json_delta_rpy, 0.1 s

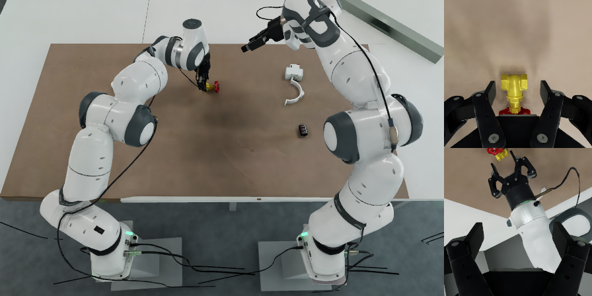R 635 -115 298, 10 75 -66, -83 42 36, 79. L 663 53 33, 0 -9 -100, 99 -13 1, 65. Camera -214 -21 1162, 44 0 -90, 0 -100 0

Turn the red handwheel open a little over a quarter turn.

{"left": {"position": {"x": -0.3, "y": -0.2, "z": 19.6}, "grip": 0.73}}
